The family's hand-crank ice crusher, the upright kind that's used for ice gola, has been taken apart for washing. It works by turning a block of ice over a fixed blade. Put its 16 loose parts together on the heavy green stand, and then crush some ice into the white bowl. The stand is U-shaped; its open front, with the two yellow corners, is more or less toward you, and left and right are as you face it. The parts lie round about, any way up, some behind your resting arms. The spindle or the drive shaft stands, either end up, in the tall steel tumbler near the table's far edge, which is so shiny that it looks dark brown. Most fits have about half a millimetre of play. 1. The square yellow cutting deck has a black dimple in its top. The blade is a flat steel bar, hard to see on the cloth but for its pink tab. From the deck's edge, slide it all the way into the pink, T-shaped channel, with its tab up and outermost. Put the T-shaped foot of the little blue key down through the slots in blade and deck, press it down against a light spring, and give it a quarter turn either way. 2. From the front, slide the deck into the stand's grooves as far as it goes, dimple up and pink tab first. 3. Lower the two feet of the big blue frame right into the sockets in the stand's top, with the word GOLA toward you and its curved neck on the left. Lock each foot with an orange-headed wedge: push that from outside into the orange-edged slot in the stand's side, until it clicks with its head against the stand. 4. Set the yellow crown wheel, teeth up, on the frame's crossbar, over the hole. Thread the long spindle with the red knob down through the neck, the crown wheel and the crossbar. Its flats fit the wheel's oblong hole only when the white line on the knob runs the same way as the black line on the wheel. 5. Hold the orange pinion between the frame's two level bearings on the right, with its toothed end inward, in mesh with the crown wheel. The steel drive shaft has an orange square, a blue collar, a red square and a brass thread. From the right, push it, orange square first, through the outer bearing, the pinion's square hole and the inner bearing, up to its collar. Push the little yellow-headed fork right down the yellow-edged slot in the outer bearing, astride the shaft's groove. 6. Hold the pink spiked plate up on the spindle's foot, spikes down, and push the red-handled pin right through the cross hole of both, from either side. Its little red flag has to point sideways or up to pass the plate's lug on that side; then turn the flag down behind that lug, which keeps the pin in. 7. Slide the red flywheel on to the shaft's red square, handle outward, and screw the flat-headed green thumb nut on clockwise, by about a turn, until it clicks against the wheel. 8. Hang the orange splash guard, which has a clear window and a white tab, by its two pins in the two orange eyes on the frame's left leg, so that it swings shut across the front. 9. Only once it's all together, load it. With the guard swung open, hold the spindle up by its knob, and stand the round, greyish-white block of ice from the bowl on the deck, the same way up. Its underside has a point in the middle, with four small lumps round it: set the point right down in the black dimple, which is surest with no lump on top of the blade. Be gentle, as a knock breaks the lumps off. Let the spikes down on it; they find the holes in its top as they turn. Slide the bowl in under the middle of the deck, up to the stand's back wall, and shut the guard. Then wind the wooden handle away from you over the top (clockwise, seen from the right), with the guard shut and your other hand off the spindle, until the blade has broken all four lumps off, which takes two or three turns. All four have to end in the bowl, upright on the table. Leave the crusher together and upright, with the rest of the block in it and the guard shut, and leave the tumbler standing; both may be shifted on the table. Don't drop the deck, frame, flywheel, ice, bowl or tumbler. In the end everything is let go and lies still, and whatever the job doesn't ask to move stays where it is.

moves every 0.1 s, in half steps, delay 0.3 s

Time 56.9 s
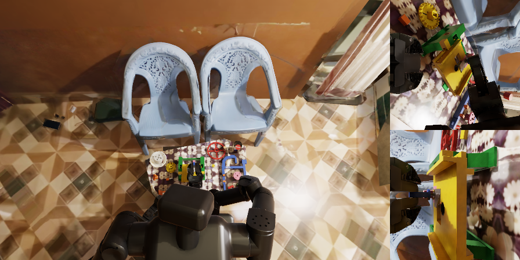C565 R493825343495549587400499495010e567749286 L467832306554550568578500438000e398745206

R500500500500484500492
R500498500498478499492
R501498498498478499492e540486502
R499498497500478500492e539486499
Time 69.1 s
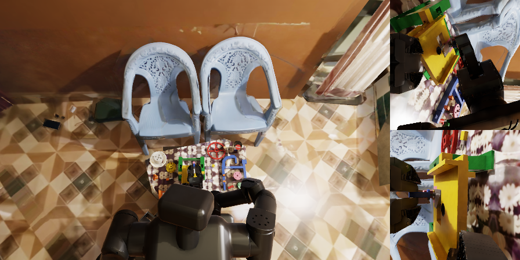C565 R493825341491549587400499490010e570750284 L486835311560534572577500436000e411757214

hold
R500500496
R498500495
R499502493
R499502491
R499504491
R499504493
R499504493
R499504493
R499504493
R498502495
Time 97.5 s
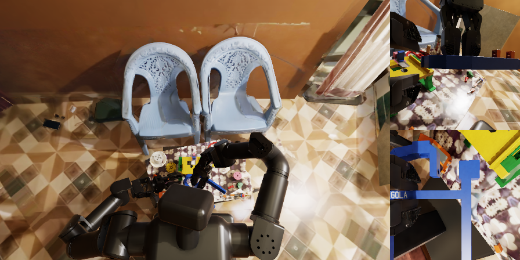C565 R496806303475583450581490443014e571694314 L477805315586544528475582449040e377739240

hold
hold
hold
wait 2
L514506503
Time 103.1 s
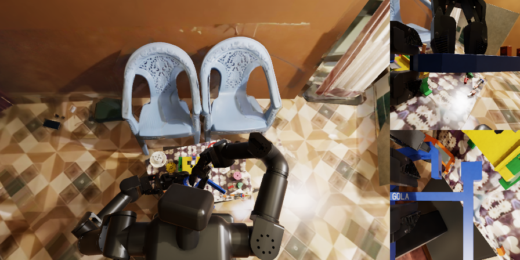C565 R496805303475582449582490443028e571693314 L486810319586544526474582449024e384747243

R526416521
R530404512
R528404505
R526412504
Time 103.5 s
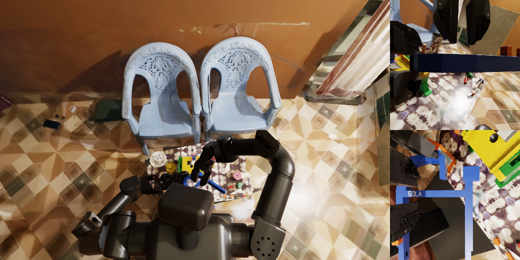C565 R500793308475582449582489443028e575686312 L486810319586544526474582450024e384747243

R521434502
R514454503e527484481
R508478501e517498490 L501490503510506502490
R501492503 L502478505520512504490
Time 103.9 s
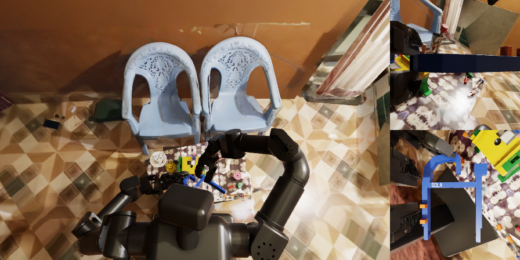C565 R505776309475582449582490443028e583676307 L486810319586544526474582450024e384747244

L500466511532520507490
L497462514539524510490
L495458517542526509490
L498456516540526508490
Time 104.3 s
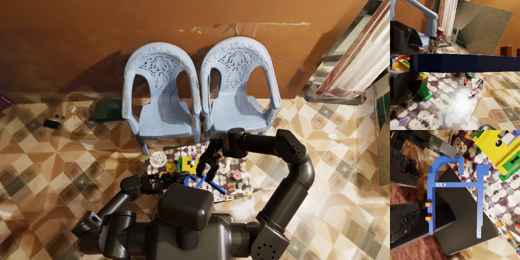C565 R506771309475582449582490443028e586674305 L488807319587542525470586459024e384747245

L495460517541524510490
L495458517542524509490
L496458516542526509490
L497458518541526510490
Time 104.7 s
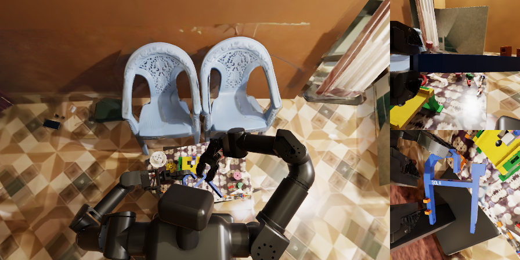C565 R506771309475582449582490443028e586674305 L488799322589540521461592491024e382744250

L497458518541526510490
L497458518542524509490
L496458516542524509490
L498460516539526510490
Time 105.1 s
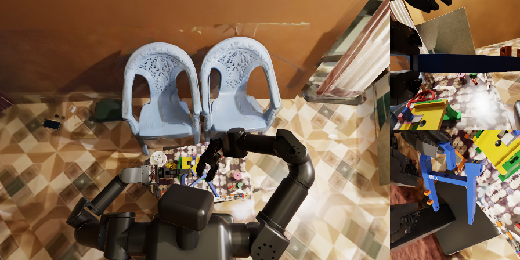C565 R506771309475582449582490443028e586674305 L489791324591539516458587526024e380742256

L497460518541526510490
L498458521542524509490
L498460521542524509490
L499464523542524509490
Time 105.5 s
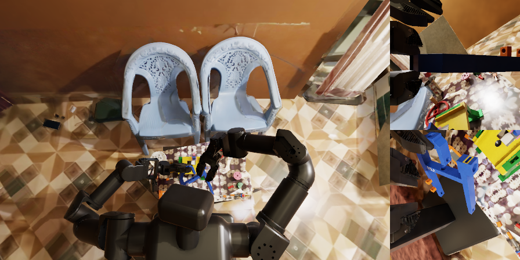C565 R506771309475582449582490443028e586674305 L489782327591540510461573556024e379738261

L500464526542524509490
L499466528542524509490
L500468532542524509490
L501472535542524509490
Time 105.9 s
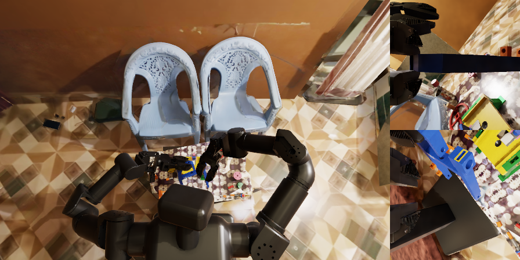C565 R506771309475582449582490443028e586674305 L490775330590543506471551581024e378735267

L504474538542524509490
L507476540542524509490
L508486534534520506490
L508494529527516502490
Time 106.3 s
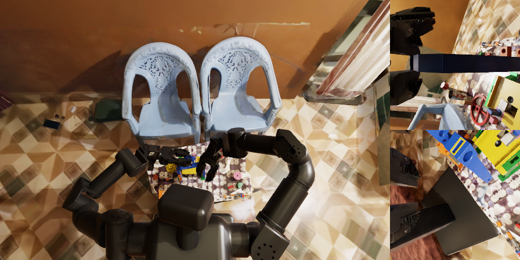C565 R506771309475582449582490443028e586674305 L491769336588547502485524596024e379732272

L504508517514508502490
L503514510508504501490
L500520504
L498522504
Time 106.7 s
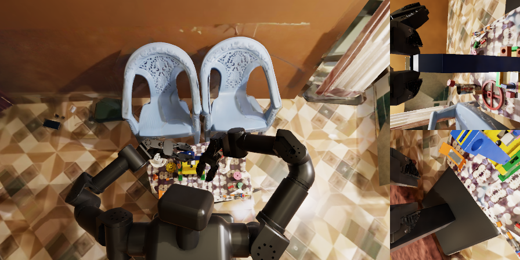C565 R506771309475582449582490443028e586674305 L492767341587550501498502600024e380731277

L499514502
L500506500
hold
hold
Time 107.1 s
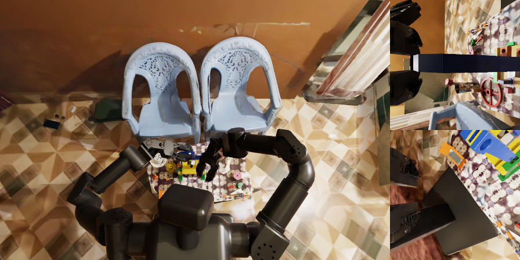C565 R506771309475582449582490443028e586674305 L492771342586550500499500600024e381732277

hold
hold
hold
hold
hold
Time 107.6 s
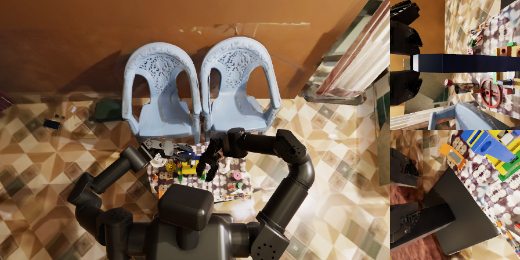C565 R506771309475582449582490443028e586674305 L492771342587550500499500600024e381733277

L499506502
L499512502
L502516501
L503516497
L503516497
L503516499
L503516499
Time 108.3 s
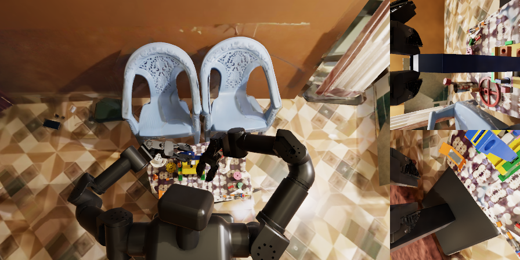C565 R506771309475582449582490443028e586674305 L492773343587550501499499600024e382733277

L503516499499500502490
L503516497
L503514499
L501514498
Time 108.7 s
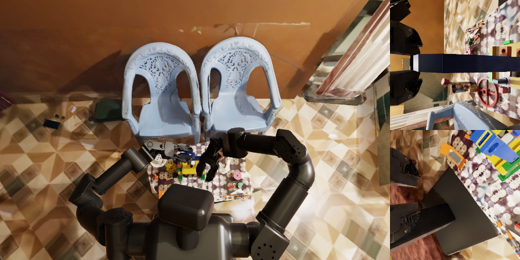C565 R506771309475582449582490443028e586674305 L492776343586550501499499600024e382734276

L501516498
L501516498
L500500500500500500490
hold
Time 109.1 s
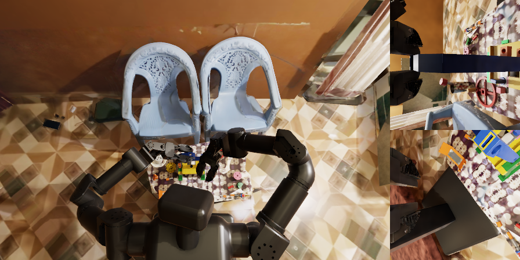C565 R506771309475582449582490443028e586674305 L493778343586550501499499600024e383735277

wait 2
L498498499
L498496499
L497496497
L494496498498500499490
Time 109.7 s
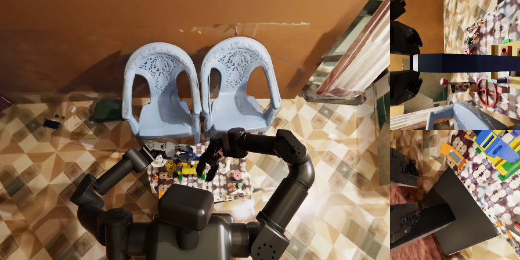C565 R506771309475582449582490443028e586674305 L493777343587550501499499600024e383735277

L494498500
L496500500
L496500500
L496500500
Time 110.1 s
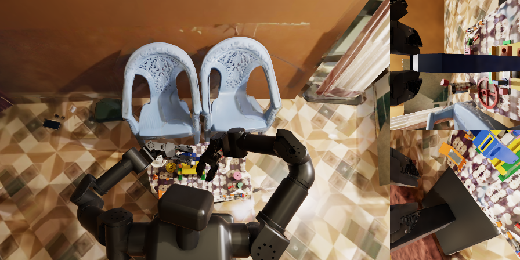C565 R506771309475582449582490443028e586674305 L493777342587550501500499600024e383735276

L496502500
L496502500
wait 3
L497504501
L498508499
L500512500
L501514498
L501516498
L503516499
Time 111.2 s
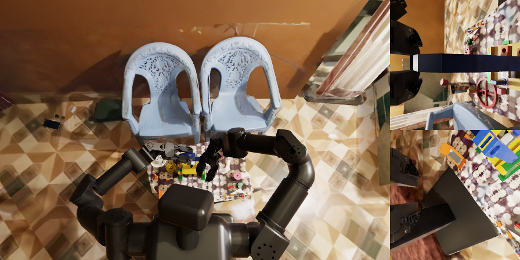C565 R506771309475582449582490443028e586674305 L492778342587550501499500600024e382735276

L502514501
L504514500
L504516500
L504514500
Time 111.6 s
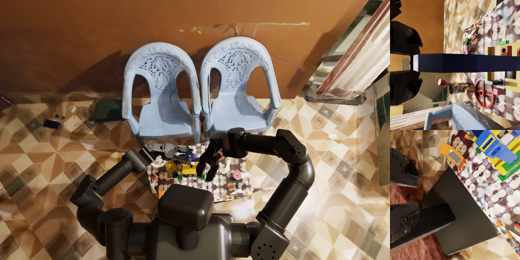C565 R506771309475582449582490443028e586674305 L492780342587550501499500600024e383735276

L504512500
L504514500
L504512500
L506512500
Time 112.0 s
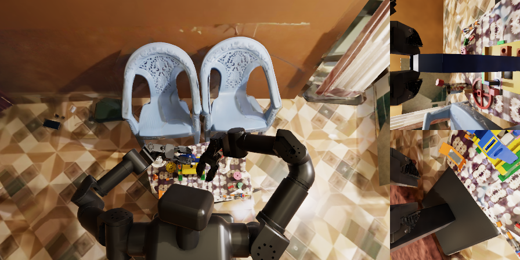C565 R506771309475582449582490443028e586674305 L492783342587550501499500600024e383736275

L506514500
L504512500
L504512500
L504514500
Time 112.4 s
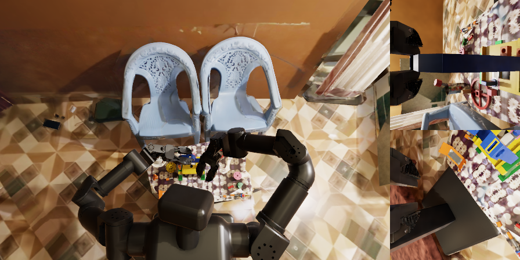C565 R506771309475582449582490443028e586674305 L492785342587550501499500600024e384737275

L506512500
L504508500
L500500500
hold
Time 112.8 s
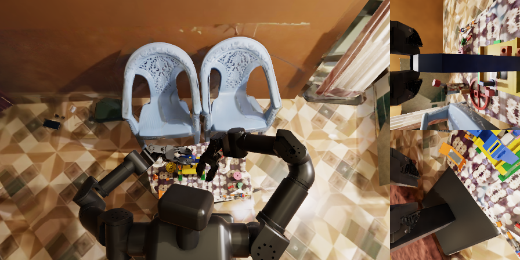C565 R506771309475582449582490443028e586674305 L492787342587549501499500600024e384737275

hold
hold
hold
L500500500500500500515
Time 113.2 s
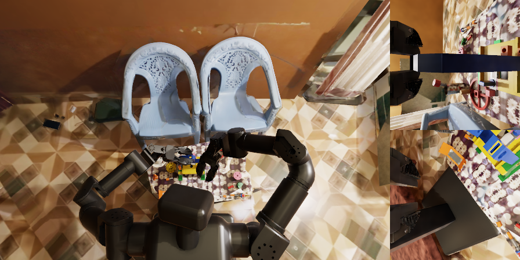C565 R506771309475582449582490443028e586674305 L492787342587549501499500600024e384738275

L500500500500500500515
L500500500500500500513
L500502500500500500506
hold
hold
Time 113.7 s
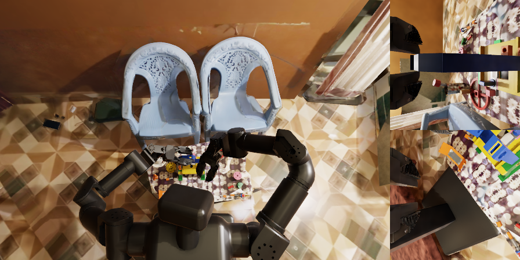C565 R506771309475582449582490443028e586674305 L492787342587549501499500600034e384738275

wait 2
L478490500
L460478498
L448476496498492495500
L451480488495484487500
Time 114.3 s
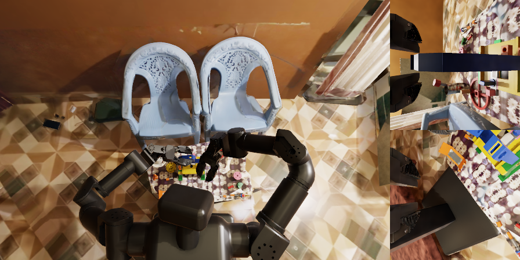C565 R506771309475582449582490443028e586674305 L492786342587549501500500600037e383737275

L455492473490470477500
L460498466487460469500
L460512455481454466500
L460516455480450464500
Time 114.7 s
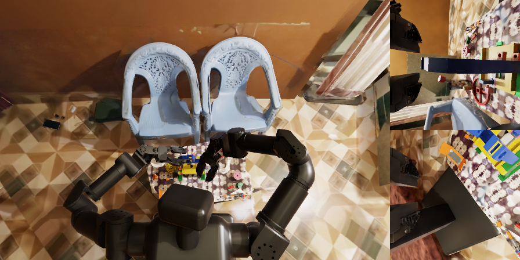C565 R506771309475582449582490443028e586674305 L483781342590543508491501600037e377733268

L463526459478450465500
L466534462473450465500
L468544472470450468500
L472552480469450470500
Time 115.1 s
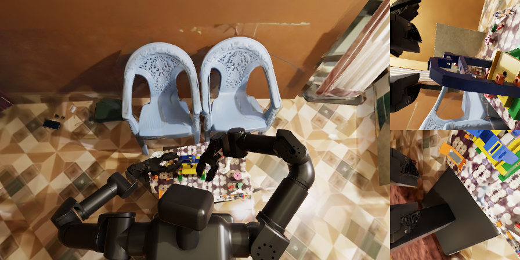C565 R506771309475582449582490443028e586674305 L474781335590519539457520588037e371730250

L478552485467450469500
L478552485463450470500
L480552485462454471500
L482548486462456471500
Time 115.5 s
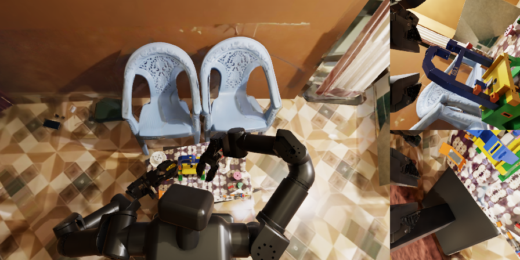C565 R506771309475582449582490443028e586674305 L467790333574512566437547562037e373734239

L480546490459456472500
L481548488457456474500
L480546490455458473500e529518456
L480544490453460472500
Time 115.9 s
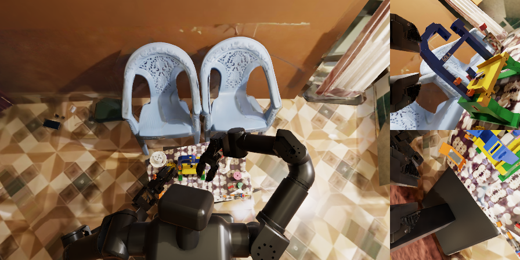C565 R506771309475582449582490443028e586674305 L462799331555519582433569529037e378739230

L478544491453462472500
L480544490453464472500
L480544490451466471500
L480542492449468471500
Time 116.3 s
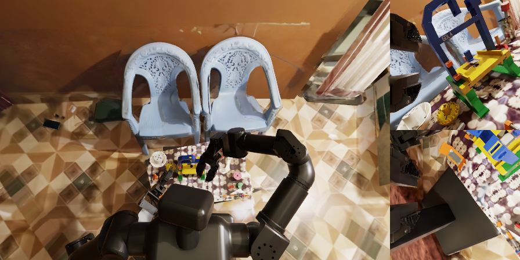C565 R506771309475582449582490443028e586674305 L457809329535539585445582485037e383742223

L481540494449472471500
L482538497450474469500
L481536499451476467500
L478538500450476464500
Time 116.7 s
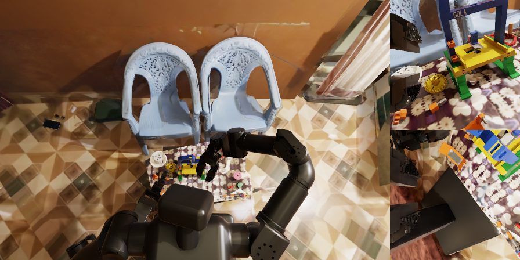C565 R506771309475582449582490443028e586674305 L452820326526563573469577444037e384743222

L476540501450478464500
L476538501452480463500
L476538501453484461500
L476542501452484459500
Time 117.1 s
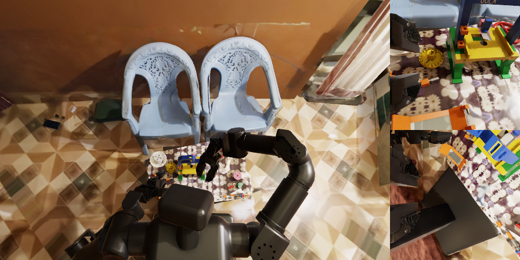C565 R506771309475582449582490443028e586674305 L448829324533580550497553416037e384744226

L476536505459486464500
L482530506466488467500
L491520505478492476500
L493516506485494485500
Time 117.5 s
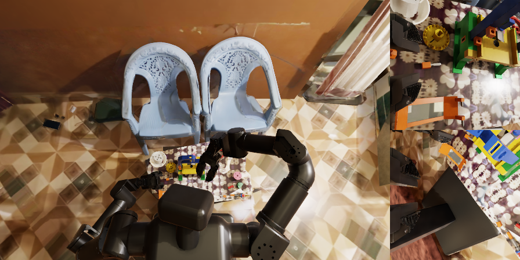C565 R506771309475582449582490443028e586674305 L443838321551582525517519403037e385747232

L503506503493496491500
L506500502
L508498501
L506500500
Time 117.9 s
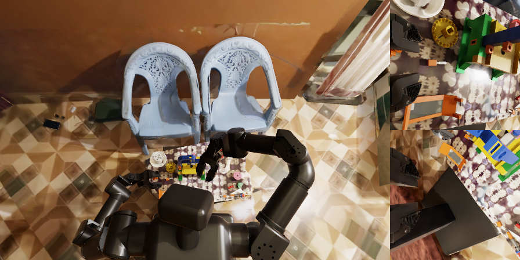C565 R506771309475582449582490443028e586674305 L440842322561578515523501403037e387750238

L509500499
L509498499
L509498499
L509498499
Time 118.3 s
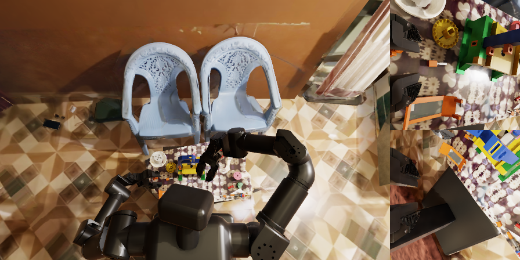C565 R506771309475582449582490443028e586674305 L440842322562577515524500403037e388750239

L507500499
L507500499
L507500499
L507500499
L507500499
L507500499
L504500500
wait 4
L512510503
L522522505498502499500
L532530507
L533534509
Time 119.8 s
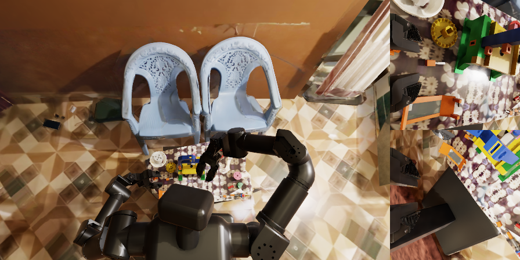C565 R506771309475582449582490443028e586674305 L441842322562577515524500403037e388751239

L527528509
L517518505
L508510506
L506508502
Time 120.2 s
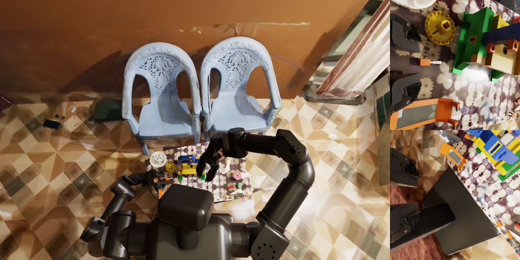C565 R506771309475582449582490443028e586674305 L447848323563576514523499403037e392754242

L503504503502502501464
L501500503502502501464
L499500502500500500472
L499500502500500500488
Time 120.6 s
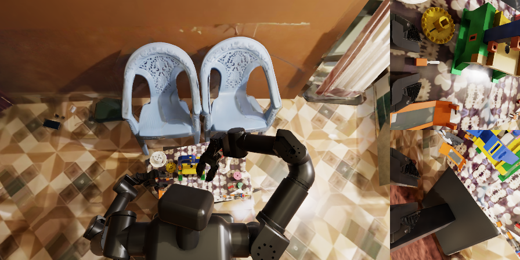C565 R506771309475582449582490443028e586674305 L448851323563576514523499403033e394755243

L499500502500500500488
L499500502500500500488
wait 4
L500484500
L500466500
L497460503
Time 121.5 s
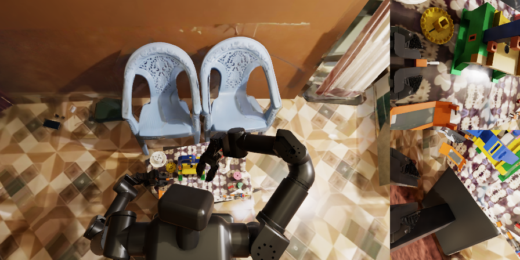C565 R506771309475582449582490443028e586674305 L449851324563576514523499403014e394755243

L493466506499504502490
L498474514499508502490
L500480526501510503490
L505484550502516501490
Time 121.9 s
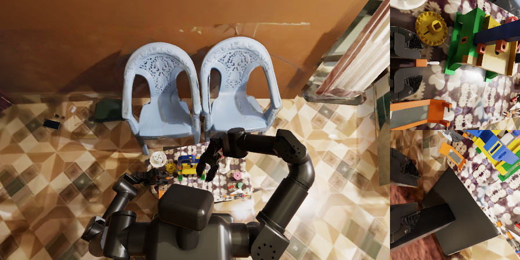C565 R506771309475582449582490443028e586674305 L450845324564576514522499403014e393754243

L511488567502522501490
L520486577504524502490
L526486573502522501490
L520490547502514501490
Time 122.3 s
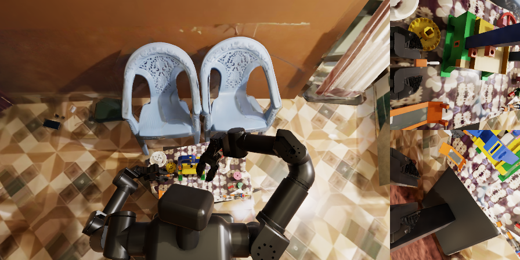C565 R506771309475582449582490443028e586674305 L451841330564576507513498401014e394754250

L515494526
L512500503
L513500499
L509500499
